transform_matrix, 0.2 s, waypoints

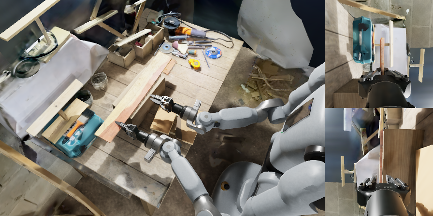R 676 -19 137, 100 -1 0, 0 0 -100, 30. L 749 191 138, 100 -3 0, 0 0 100, 10. Camera 290 566 1130, 26 -47 -84, -88 -47 -1
right matrix: -0.013 0.003 1.000 0.676 -1.000 -0.003 -0.013 -0.019 0.003 -1.000 0.004 0.137; gripper: 0.030
left matrix: 0.026 0.000 1.000 0.749 1.000 -0.002 -0.026 0.191 0.002 1.000 0.000 0.138; gripper: 0.010

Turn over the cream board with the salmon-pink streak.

right matrix: -0.013 0.003 1.000 0.676 -1.000 -0.005 -0.013 -0.019 0.005 -1.000 0.004 0.137
left matrix: 0.027 0.000 1.000 0.732 1.000 -0.002 -0.027 0.189 0.002 1.000 0.000 0.138; gripper: 0.000
